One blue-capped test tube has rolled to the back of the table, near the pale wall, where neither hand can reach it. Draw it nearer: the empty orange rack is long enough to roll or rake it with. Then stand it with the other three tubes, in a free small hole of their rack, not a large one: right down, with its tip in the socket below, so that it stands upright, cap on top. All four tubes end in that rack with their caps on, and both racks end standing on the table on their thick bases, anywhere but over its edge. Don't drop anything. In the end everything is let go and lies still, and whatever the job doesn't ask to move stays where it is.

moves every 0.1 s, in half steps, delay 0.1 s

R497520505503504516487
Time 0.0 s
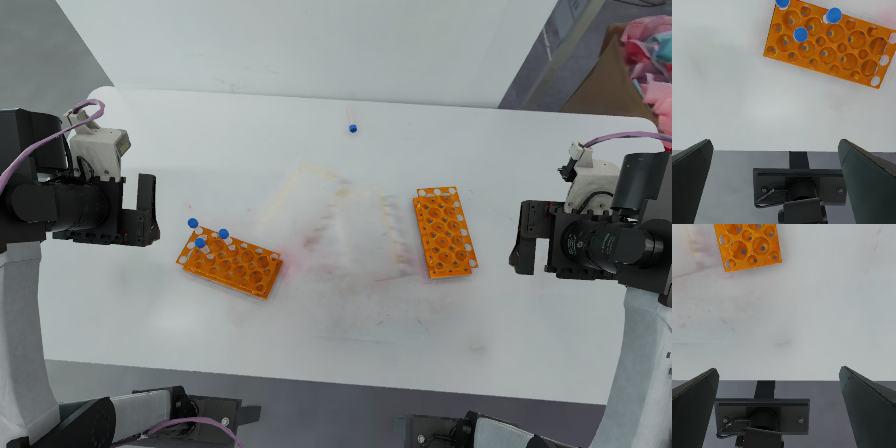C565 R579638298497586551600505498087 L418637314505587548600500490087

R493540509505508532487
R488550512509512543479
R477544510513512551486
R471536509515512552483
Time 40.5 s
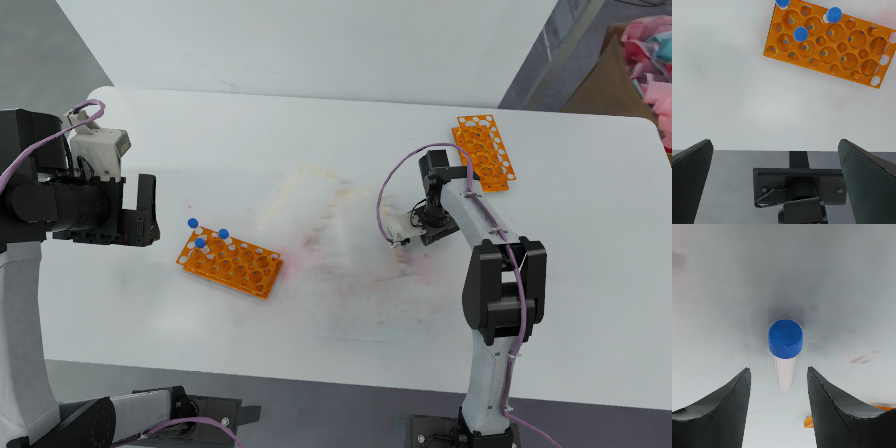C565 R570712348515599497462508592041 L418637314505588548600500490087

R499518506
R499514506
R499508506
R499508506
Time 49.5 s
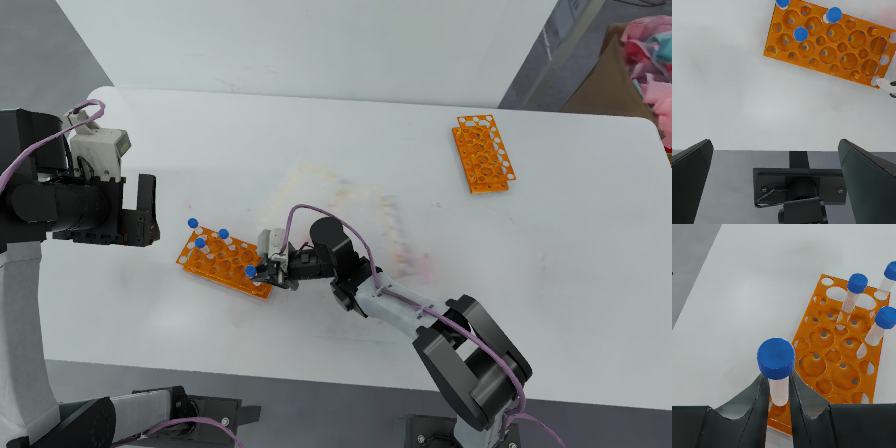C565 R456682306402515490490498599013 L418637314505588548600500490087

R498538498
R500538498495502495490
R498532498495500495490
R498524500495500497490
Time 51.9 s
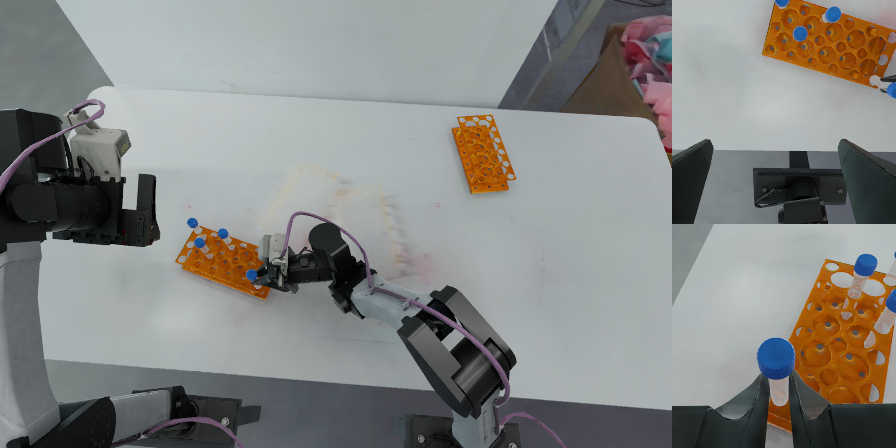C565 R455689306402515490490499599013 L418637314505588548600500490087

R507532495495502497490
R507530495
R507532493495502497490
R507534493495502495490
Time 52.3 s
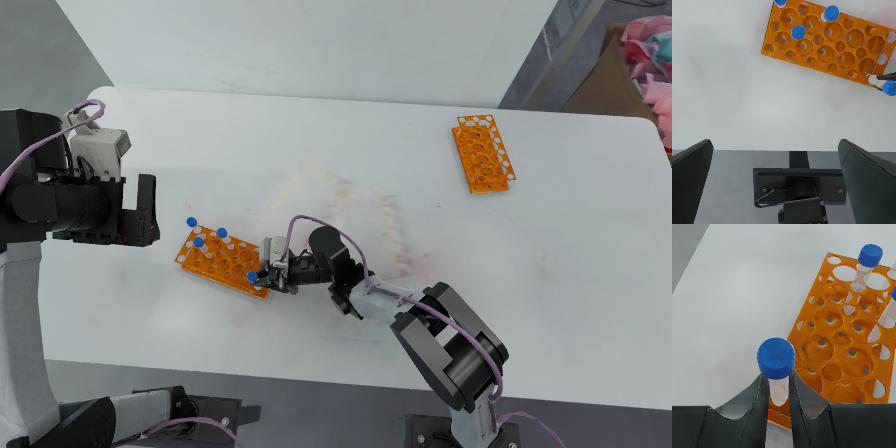C565 R455692307402514490490498599013 L418637314505588548600500490087

R507534495495502495490
R505532495
R505526495
R507522495
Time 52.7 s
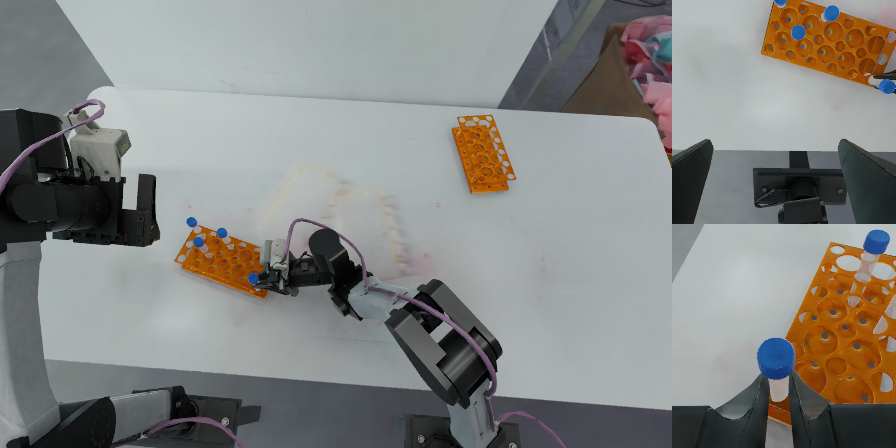C565 R455695306402515490490500599013 L418637314505588548600500490087

R507518495
R508518497
R508518497
R508516497
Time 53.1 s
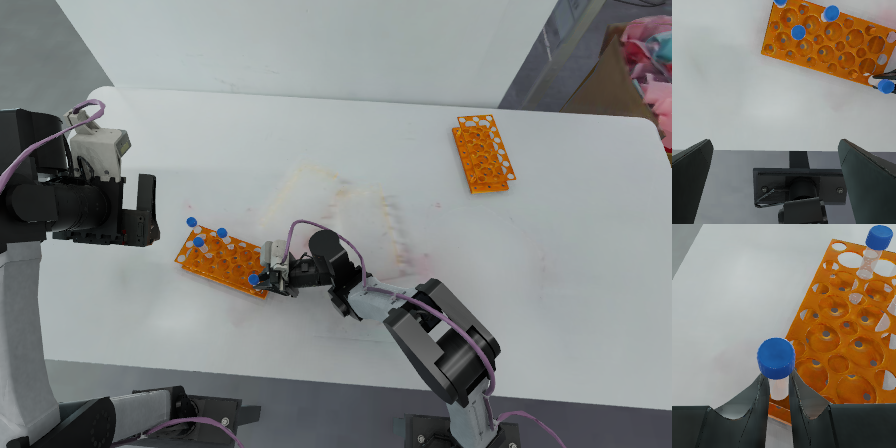C565 R455696306402515490490500599013 L418637314505588548600500490087

R508514497
R508514497
R506510499
R502506500
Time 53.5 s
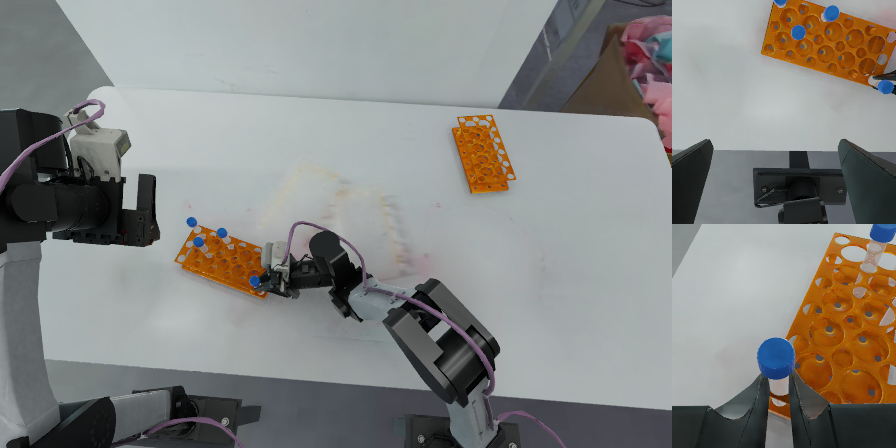C565 R455697306402516490490501599013 L418637314505588548600500490087

R502504500
hold
hold
hold
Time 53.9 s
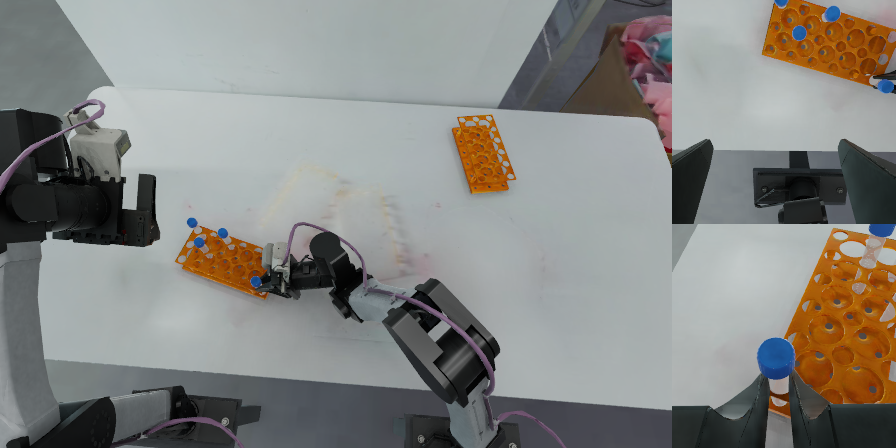C565 R456698306402516491491501600013 L418637314505588548600500490087

hold
R500500500502500502522
R500500500502500502522
R514484500500500500518
R529470501
R547440502
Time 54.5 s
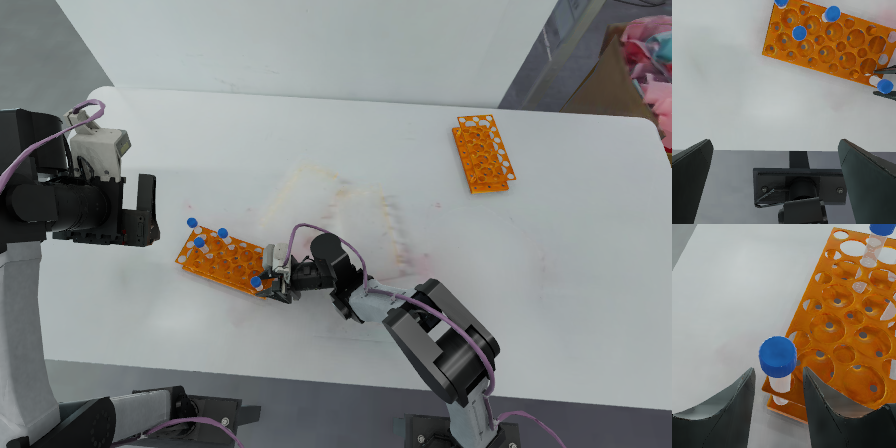C565 R456698305402517491491501600034 L418637314505588548600500490087

R558412504
R565384509509496507500
R562368508512494508500
R543400501514494510500
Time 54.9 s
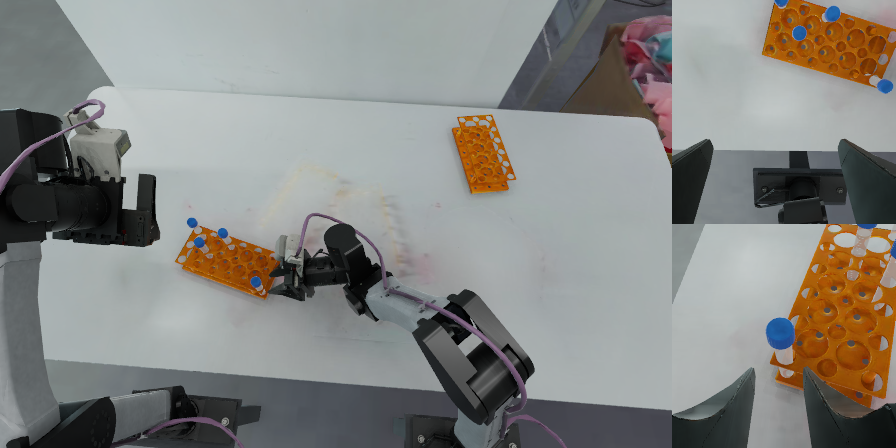C565 R465690305402520492493507600034 L418637314505588548600500490087

R520432501514492510500
R508464497509494507500
R506474499507494505500
R506474501507496505500
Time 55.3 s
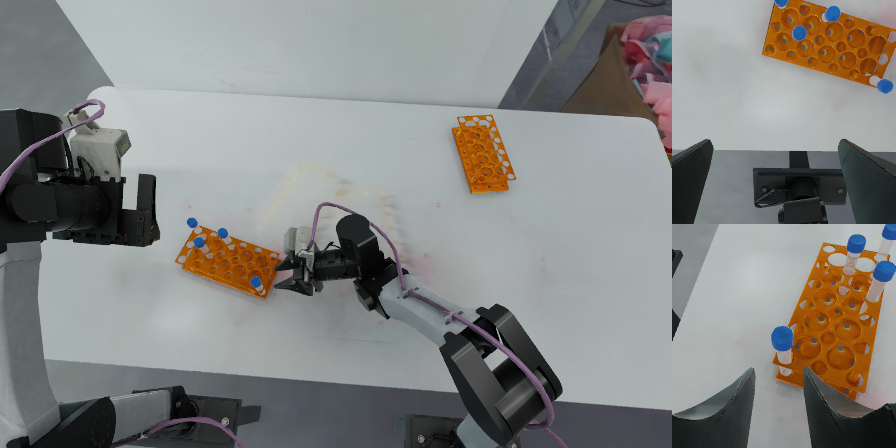C565 R468682305402518491492504600034 L418637314505588548600500490087

R506474501507496505500
R506474501507498505500
R504478501505498503500
R502484502
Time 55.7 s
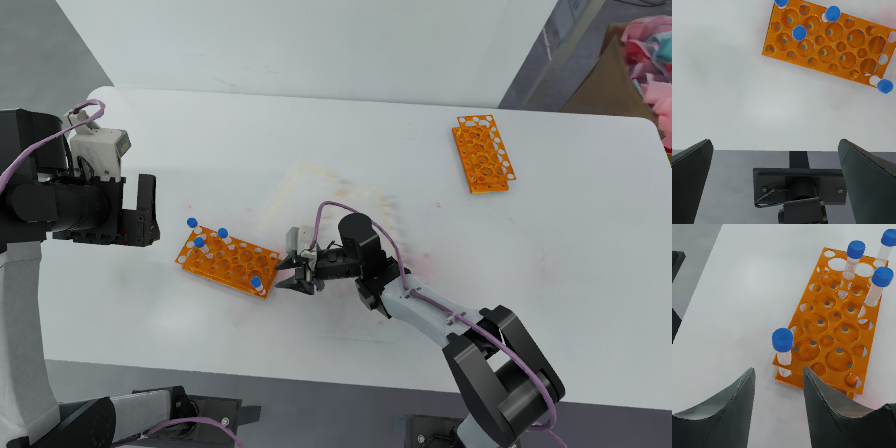C565 R469680305402517490490502600034 L418637314505588548600500490087

R500494502
R499494504
R499494504
R497494505
R499494504
R497494505
R497494505
R498496502
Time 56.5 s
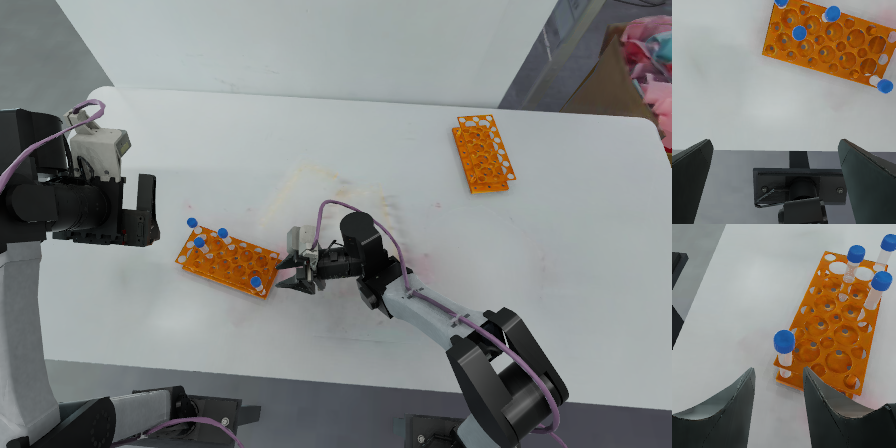C565 R469679305402516490490501599034 L418637314505588548600500490087

hold
hold
hold
hold
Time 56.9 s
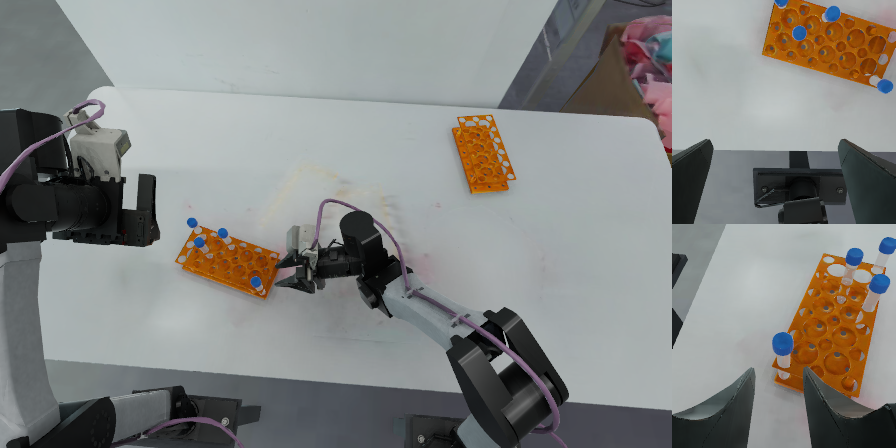C565 R469679305402516490490501599034 L418637314505588548600500490087

hold
hold
hold
hold
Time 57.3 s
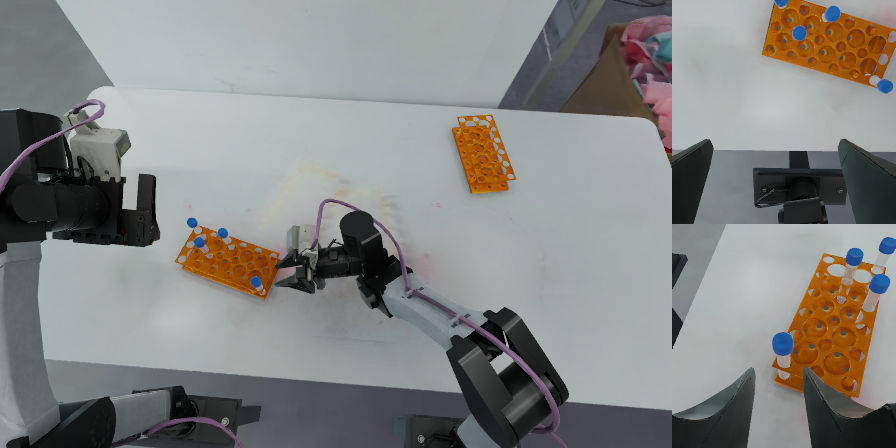C565 R469679305402516490490501599034 L418637314505588548600500490087

hold
hold
hold
hold
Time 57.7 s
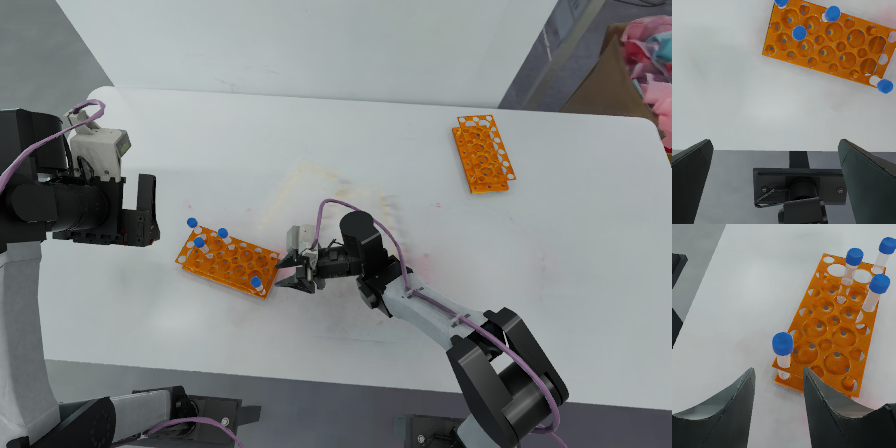C565 R469679305402516490490501599034 L418637314505588548600500490087

done
